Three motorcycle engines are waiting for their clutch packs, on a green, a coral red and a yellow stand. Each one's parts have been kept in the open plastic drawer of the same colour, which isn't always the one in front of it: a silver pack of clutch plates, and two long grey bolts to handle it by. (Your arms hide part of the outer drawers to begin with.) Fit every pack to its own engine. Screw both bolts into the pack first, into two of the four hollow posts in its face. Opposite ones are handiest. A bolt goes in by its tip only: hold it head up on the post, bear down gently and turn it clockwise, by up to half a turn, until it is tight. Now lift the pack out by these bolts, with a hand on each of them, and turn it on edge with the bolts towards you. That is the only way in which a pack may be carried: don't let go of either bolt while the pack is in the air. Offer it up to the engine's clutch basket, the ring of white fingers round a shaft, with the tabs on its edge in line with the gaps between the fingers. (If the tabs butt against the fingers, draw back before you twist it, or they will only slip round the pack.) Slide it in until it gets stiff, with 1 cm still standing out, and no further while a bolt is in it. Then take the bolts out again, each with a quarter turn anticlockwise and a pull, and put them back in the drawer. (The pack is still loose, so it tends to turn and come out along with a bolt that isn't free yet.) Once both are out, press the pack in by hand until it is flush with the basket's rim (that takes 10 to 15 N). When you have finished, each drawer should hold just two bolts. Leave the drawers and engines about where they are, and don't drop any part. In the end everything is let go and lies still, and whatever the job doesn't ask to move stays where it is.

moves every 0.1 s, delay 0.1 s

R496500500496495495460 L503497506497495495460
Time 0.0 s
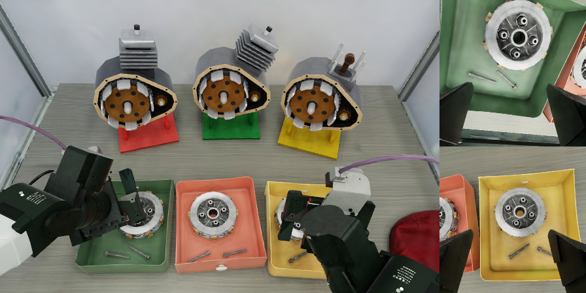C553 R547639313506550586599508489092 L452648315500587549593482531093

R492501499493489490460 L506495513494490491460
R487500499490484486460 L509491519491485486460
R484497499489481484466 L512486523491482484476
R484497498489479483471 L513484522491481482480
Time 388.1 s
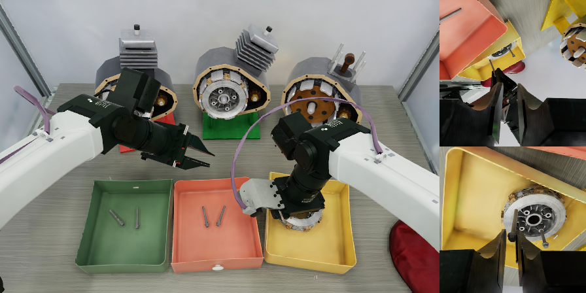C553 R544652320483599498476498597009 L494630342555580524533453582018

L500499501
hold
hold
hold
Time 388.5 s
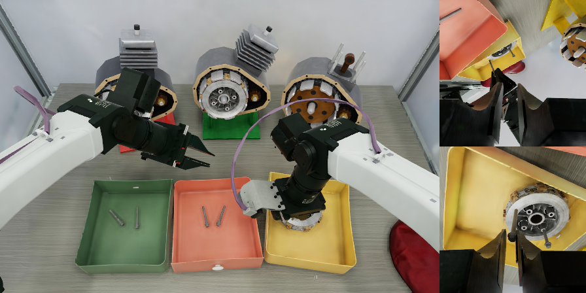C553 R544652319484599497476499597009 L494630342555580524533453582018

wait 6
R501498507498500501492
R502498511496500501492
R503497515495500501492
R504497513495500501492
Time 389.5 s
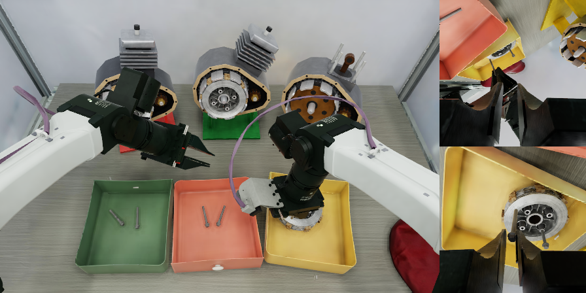C553 R544653322485599495476501597009 L494630342555580524533453582018

R506497509495500501492
R505496507495500502492
R504496507495500502492
R504497507495500502492
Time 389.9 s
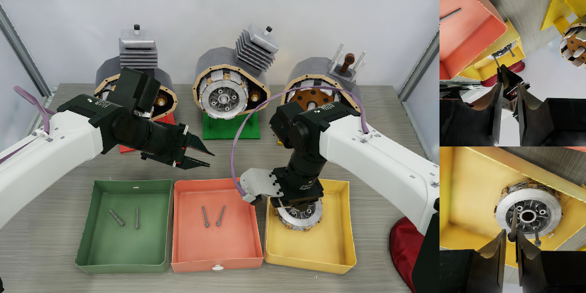C553 R545652325486599492476505597009 L494630342555580524533453582018

R503497505496500502492
R503498502497500502492
R502498499498500502492
R502497500
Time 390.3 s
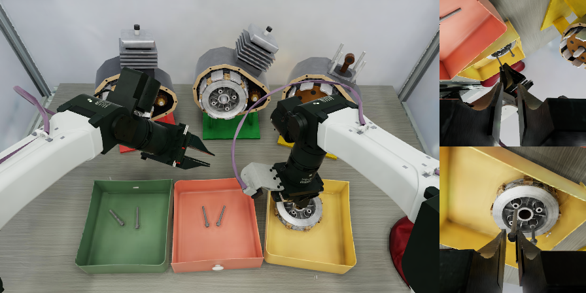C553 R546652326486598489476508597009 L494630342555580524532453582018

R501497500
R501497501
R501498501
R501498501
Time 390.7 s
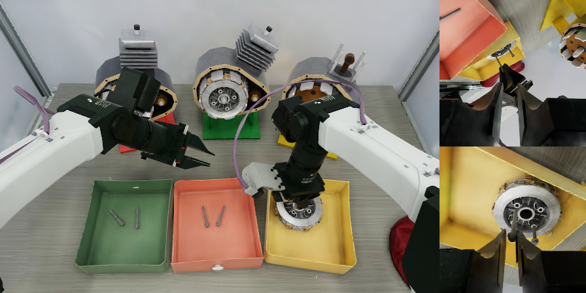C553 R546652326485598488477508597009 L494630342555580524532453582018

hold
hold
hold
hold
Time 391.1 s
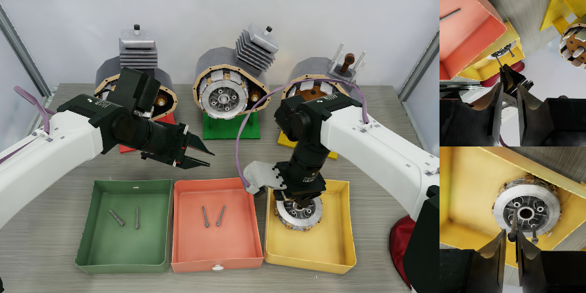C553 R546652326484598488476508597009 L494630342555580524532453582018

hold
R499502500
R498504499501499500492
R498507499
R498509499
R499512499
R499513499
R499513500
R498513500
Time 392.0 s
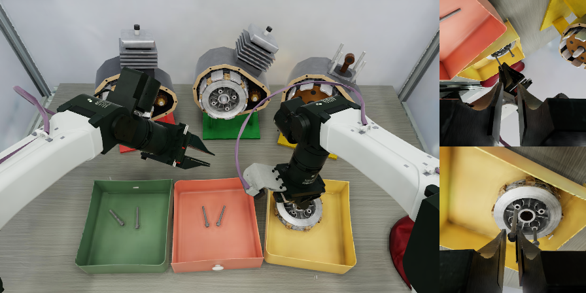C553 R546654326484598487476509597009 L494630342555580524532453582018

R498513501
R499514500
R499515500
R499516500
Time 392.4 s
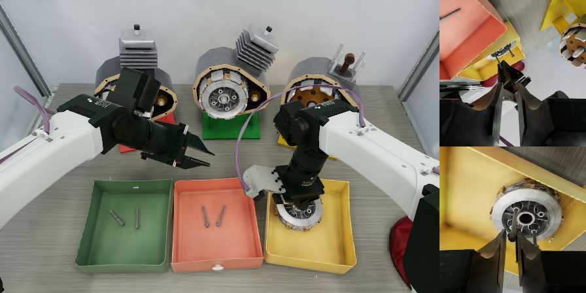C553 R546656326484598488476508597009 L494630342555580524532453582018

R499516499501507500492
R500516499501514500492
R500514497500521500492
R498510495500525501492
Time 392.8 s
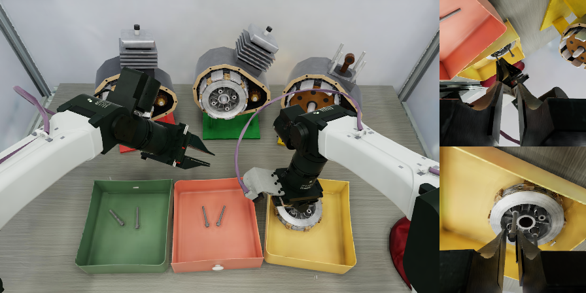C553 R546659326484598489481507598009 L494630342555580524532453582018

R498506494500527501492
R498504493500528501492
R498501492500528501492
R497501491500529501492
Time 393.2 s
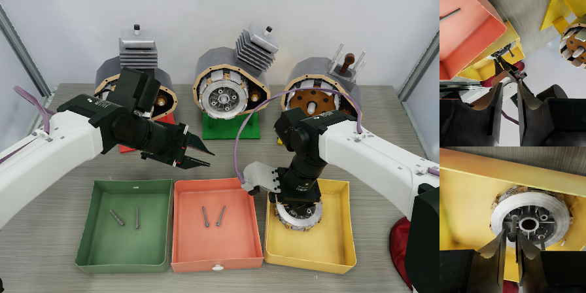C553 R546661326482598494505507600009 L494630342555580524532453582018

R497500490499529501492
R498500490499529501492
R499500489499529501492
R499500489499529501492
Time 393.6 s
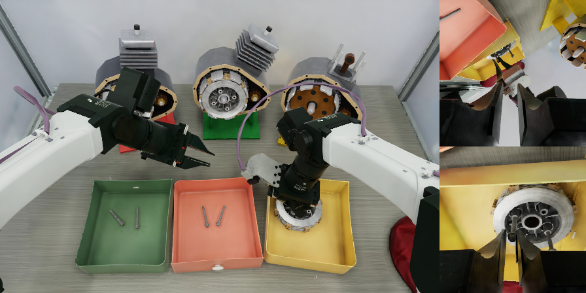C553 R546661326481598499529506595009 L494630342555580524532453582018

R499500489499522501492
R499500490499515501492
R500500492499509500492
R500500492499506500492
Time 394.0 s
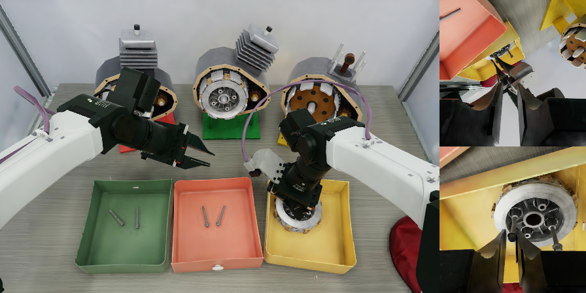C553 R546661325480598502543507590009 L494630342555580524532453582018

R500500492499505500492
R500500492499504500492
R500500493499503500492
R500500494
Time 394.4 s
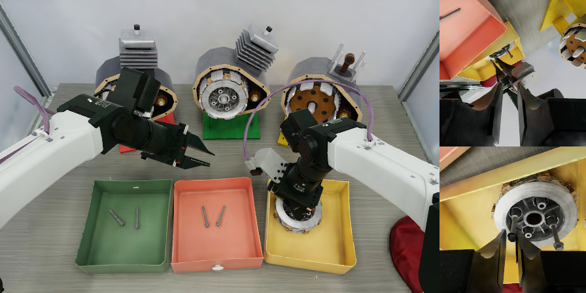C553 R546661324480598503547507588009 L494630342555580524532453582018

R500500496
R500500497
R500500497
R500500498
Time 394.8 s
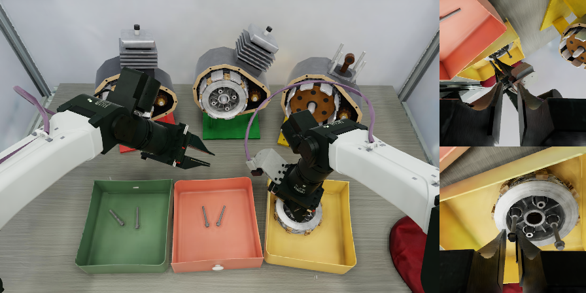C553 R546661324480598503548507587009 L494630342555580524532453582018

hold
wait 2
R499501499500507500492
R499501499500514500492
R499502499500522500492
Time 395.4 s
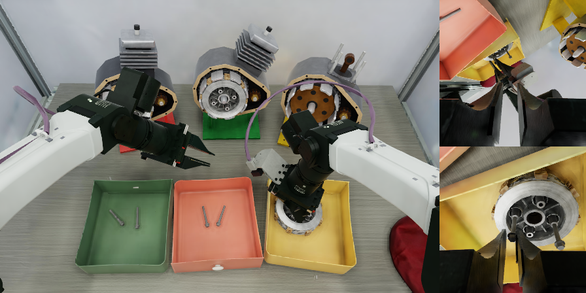C553 R546661323480598503550508586009 L494630342555580524532453582018

R500502501500526500492
R500503503500528500492
R500504504501529500492
R500504504501530500492
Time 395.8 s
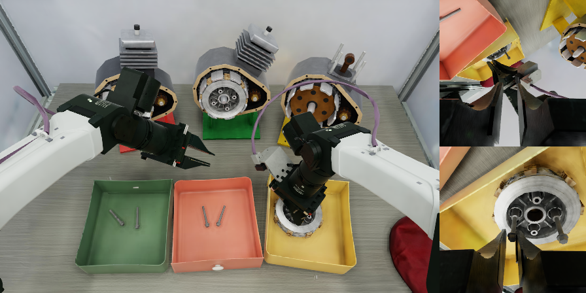C553 R545661322481598506566508574009 L494630342555580524532453582018

R500504505501531500492
R500504505500531500492
R501504506500532500492
R501504506501532500492
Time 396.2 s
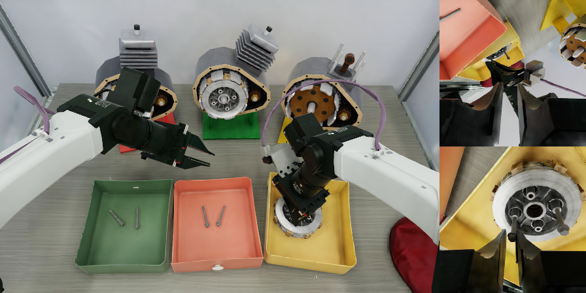C553 R545661321483598511585509553009 L494630342555580524532453582018

R502504507501532500492
R503504508502533499492
R504504509502533499492
R504504509502533498492
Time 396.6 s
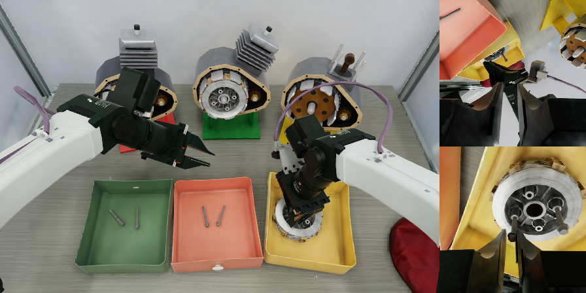C553 R543661321484598514595511529009 L494630342555580524532453582018

R504503509502533498492
R504504509502533498492
R504504508502533498492
R505504507502533498492
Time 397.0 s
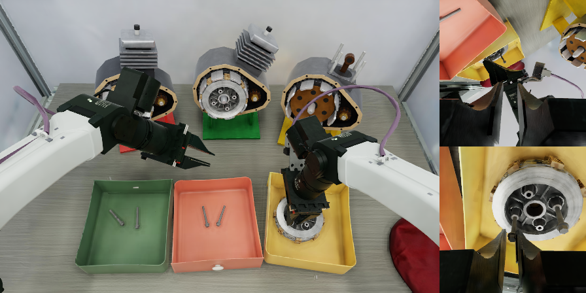C553 R543661322488598517599511506009 L494630342555580524532453582018

R505503507502532498492
R505503507501532498492
R505503508501532498492
R505503507501525498492
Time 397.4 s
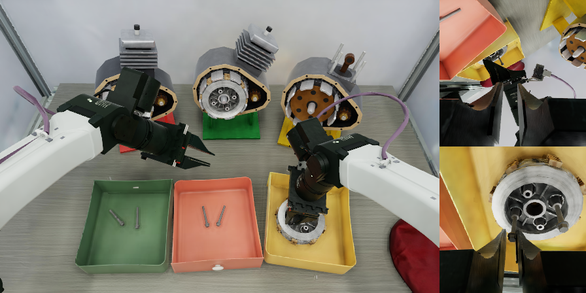C553 R543661322493598519596511476009 L494630342555580524532453582018

R505503506502517497492
R506503505502511497492
R506503505501507497492
R505502505501505497515
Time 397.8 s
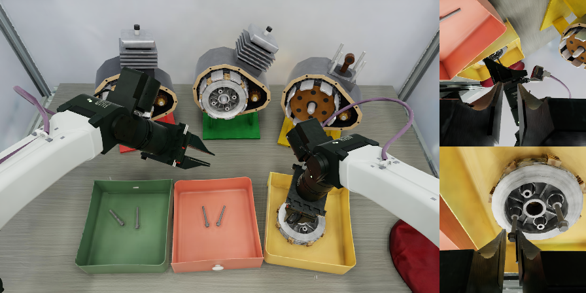C553 R543661322496598520593511465009 L494630342555580524532453582018

R505500505501504497515
R505500505501503497513
R504500507503501498500
R503494509504500499500
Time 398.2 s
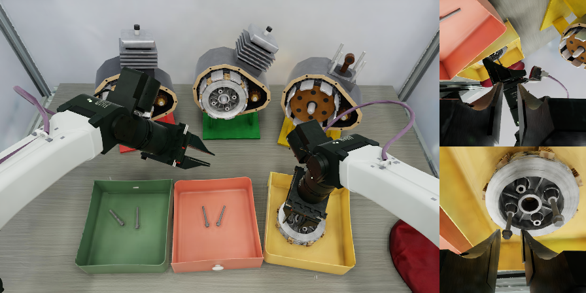C553 R544661321498599517592509462023 L494630342555580524532453582018

R503488508504500499500
R503479506504500499500
R502471506505500499500
R502472507505499499500
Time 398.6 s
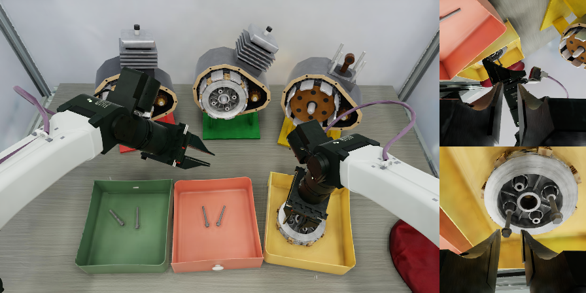C553 R544660320498599516592508461023 L494630342555580524532453582018

R501478511506499499500
R500487513506499499500
R500492513506499499500
R499492515506499500500
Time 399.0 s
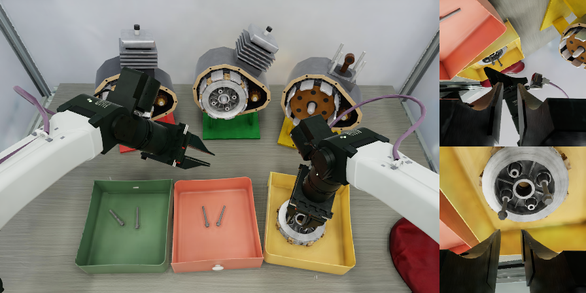C553 R545655318499599515592507461023 L494630342555580524532453582018

R498492516507499500500
R498492515506499500500
R499495512505499500500
R499498508504499500500
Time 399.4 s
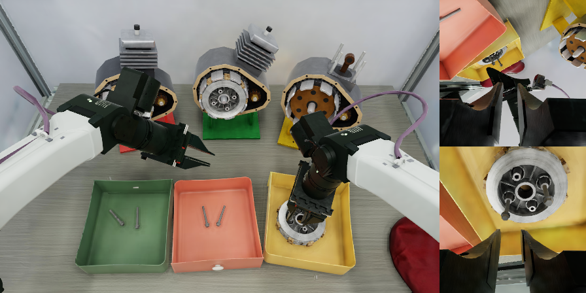C553 R545654320499598518592508461023 L494630342555580524532453582018

R499500505
R499500503
hold
hold
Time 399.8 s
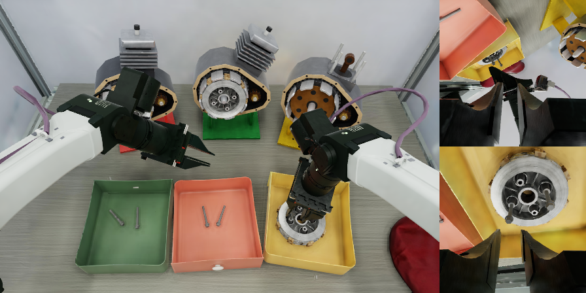C553 R544653322499598521592509461023 L494630342555580524532453582018

hold
hold
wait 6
R500495497499496500507
R500489496499491500507
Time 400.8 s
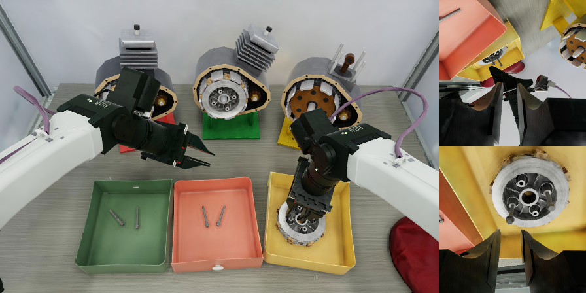C553 R544653322499598521592509462024 L494630342555580524532453582018

R500489494500484499505
R499489493500478499500
R498492491500474499500
R498495490499472499500
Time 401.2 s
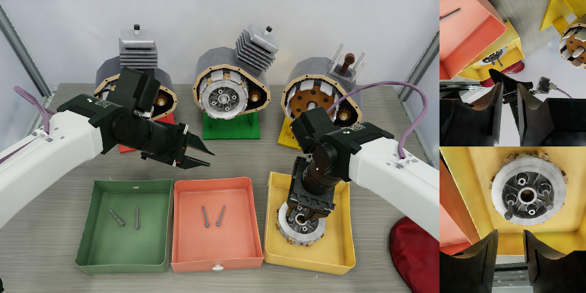C553 R545651321498598522597507478029 L494630342555580524532453582018

R498497490499471499500
R498498489499471500500
R498498488498471500500
R499499487498470500500
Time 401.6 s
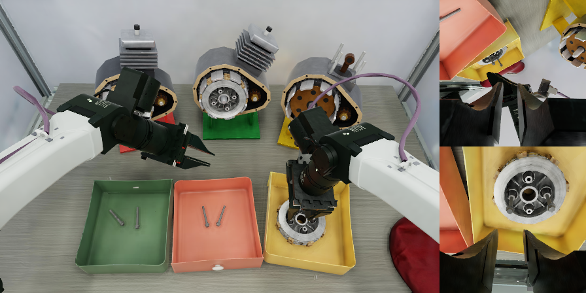C553 R544650320494597523600505504029 L494630342555580524532453582018

R499502485497470499500
R500503484497470499500
R500503483497470499500
R500503483497470499500
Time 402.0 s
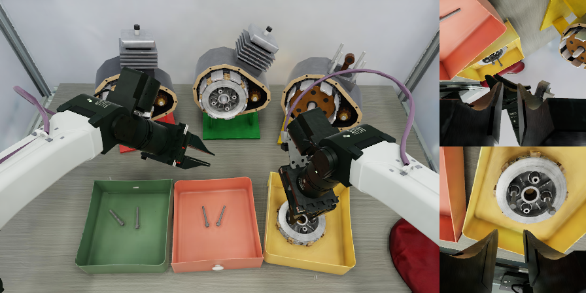C553 R544650318491597522596503527029 L494630342555580524532453582018

R500502482497470499500
R500502482497470499500
R500503481497470499500
R500503481497471499500
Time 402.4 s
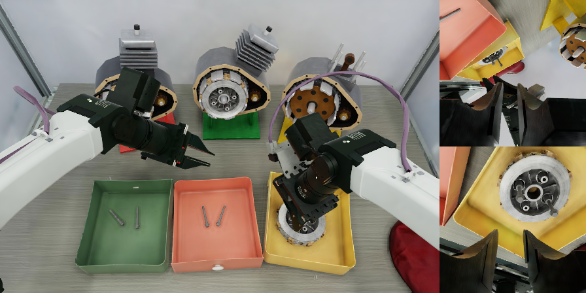C553 R545650315487597520583500555029 L494630342555580524532453582018

R500503481496471499500
R501503481496471499500
R501503480496470499500
R501504478496470499500
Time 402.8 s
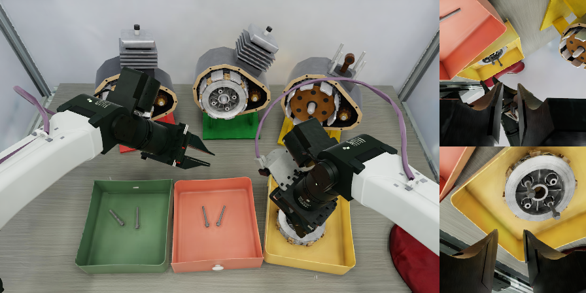C553 R545650312485598517566497575029 L494630342555580524532453582018

R500503476496470499500
R500503474496470499500
R499504472496472499500
R499504472495475499500
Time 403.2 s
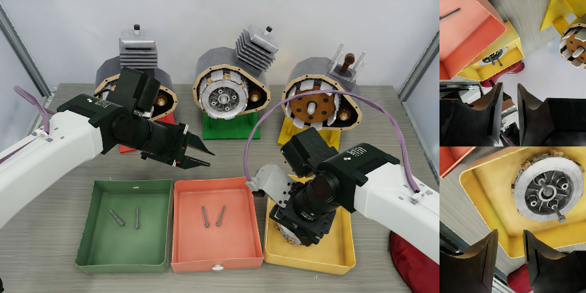C553 R545649307484598513543495590029 L494630342555580524532453582018

R499504473495479500500
R499504479494486500500
R500507482494491500500
R499509484494493500500
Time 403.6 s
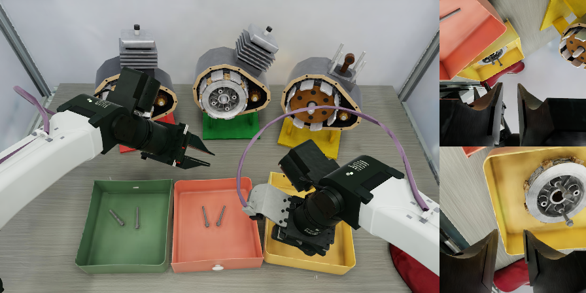C553 R545649303483598511527494596029 L494630342555580524532453582018

R499511483494494501500
R498511483495495501500
R497510485496495502500
R496509488496496502500
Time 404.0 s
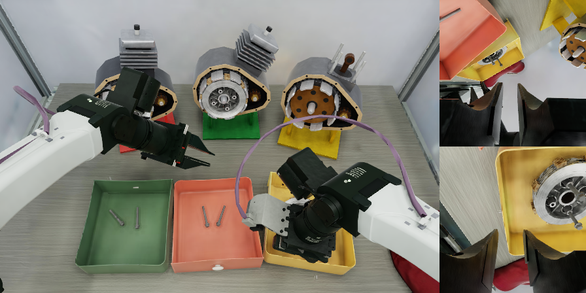C553 R546651299485598508522495597029 L494630342555580524532453582018

R496507491497497502500
R496506494497498503500
R496505494497499503500
R496504495496499503500
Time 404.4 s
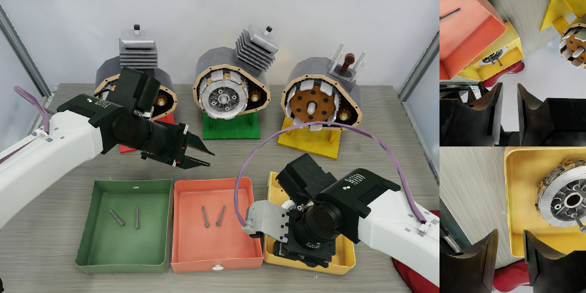C553 R545652298484598508520495598029 L494630342555580524532453582018

R496504495496500502500
R496504495496500502500
R497504495496500502500
R498504496497500501500
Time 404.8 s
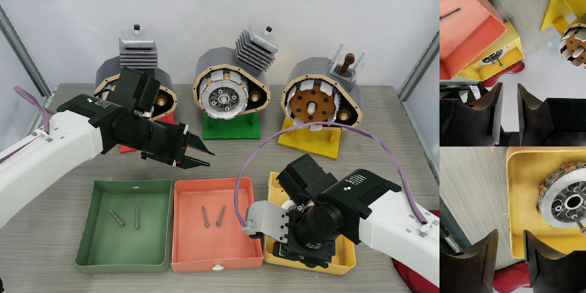C553 R545652298483598507519496598029 L494630342555580524532453582018

R499504497
R501503498
R501503499
R501502500
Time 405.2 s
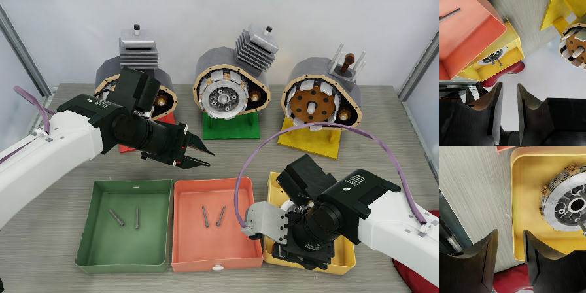C553 R544653297482598505519498598029 L494630342555580524532453582018

hold
hold
hold
hold
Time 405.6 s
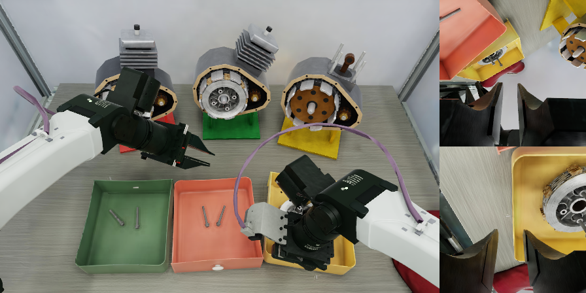C553 R544653297482598505519499598029 L494630342555580524532453582018

hold
R500504500
R500508500
R500513500
R500514501
R499515502
R498514503
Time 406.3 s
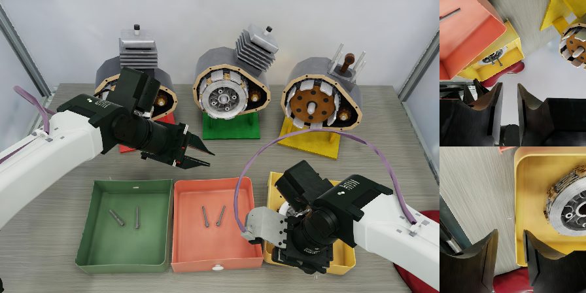C553 R545657296483598504519500598029 L494630342555580524532453582018

R498514504
R498514504
R498510504502500501470
R498505503501500501471
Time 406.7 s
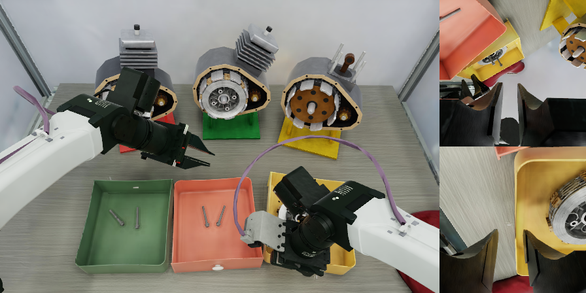C553 R545661296483598503519500598024 L494630342555580524532453582018

R498501503501500501482
R498500501
R498500501
R498500501
R498500501
R498500501
R498500501
R498500501
R500500499501499501499
R501500496500498501499
R502501494500496501499
R503501491500495500499
R505501488500494500499
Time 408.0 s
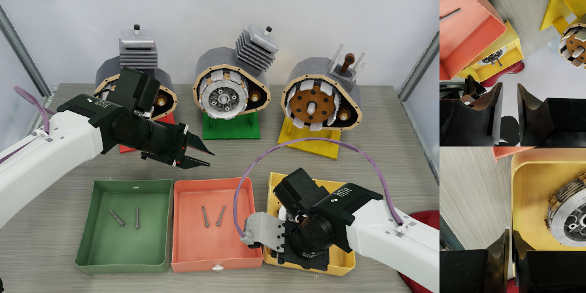C553 R545662297483598505518499598001 L494630342555580524532453582018

R506501486500494500499
R507501484499493500499
R508501482498492499499
R507501483498493498499
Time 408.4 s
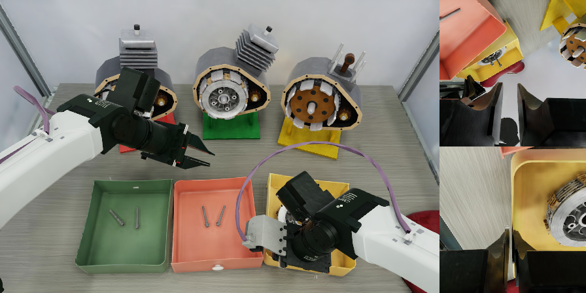C553 R545662296480598506515497599002 L494630342555580524532453582018

R507501485498494498499
R507501486498495498499
R507501487497496498499
R506501487497496498499
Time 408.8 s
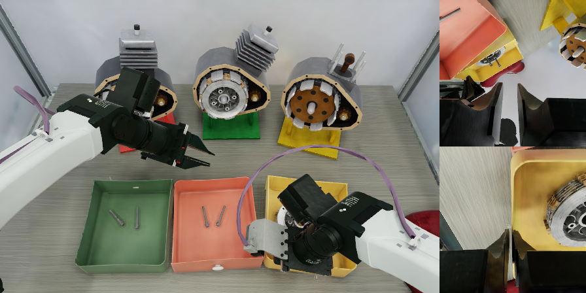C553 R545662295480598506513496599002 L494630342555580524532453582018

R506501488497496497499
R506501489498497498499
R505501490498498498499
R505501492498499498499
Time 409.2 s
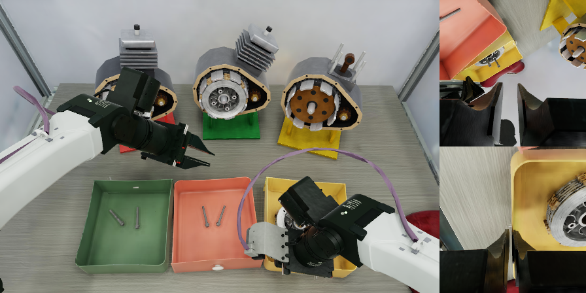C553 R546662294480598506510496599002 L494630342555580524532453582018

R504501495497500498499
R504501496498501498499
R504501497498501498499
R504501497498501498499
R504501497498501498499
R503501497
R503501497
R503501497
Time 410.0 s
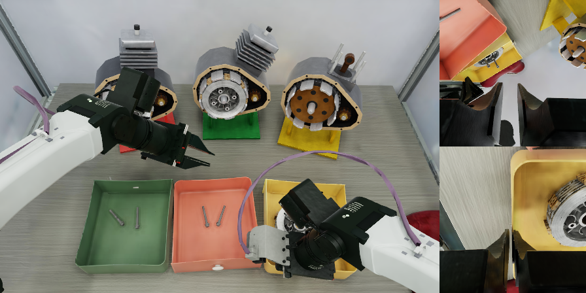C553 R546662293480598505510496599002 L494630342555580524532453582018

R503501498
hold
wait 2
R501500501500501499523
R501500501500501499523
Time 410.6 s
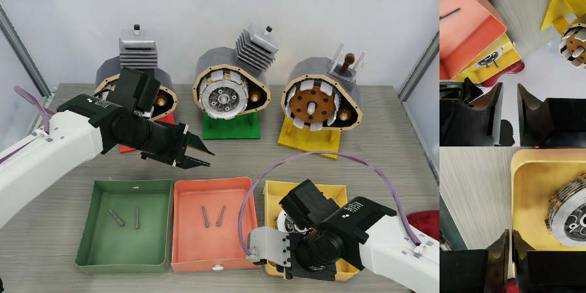C553 R546662292481598504509498600003 L494630342555580524532453582018

R500500501500501500520
R494497510505500503500
R493497511506500504500
R493497511506500504500
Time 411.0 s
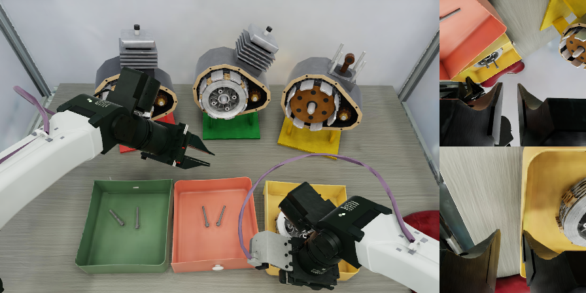C553 R548663289484599499510503599024 L494630342555580524532453582018

R493497510505500504500
R494497510505500503500
R495497508504500503500
R496490507503500502500
R498483504
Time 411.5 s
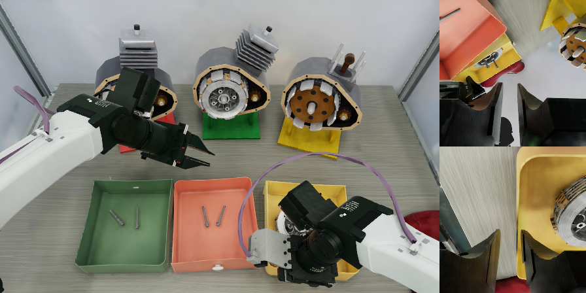C553 R547663291483598501510500600024 L494630342555580524532453582018

R498477503
R499471502
R501471500
R503472497
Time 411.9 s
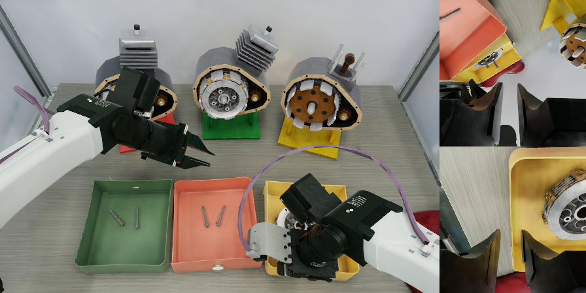C553 R546657293480598505510497599024 L494630342555580524532453582018

R504480495
R504487495498500498500
R504493495
R503495496
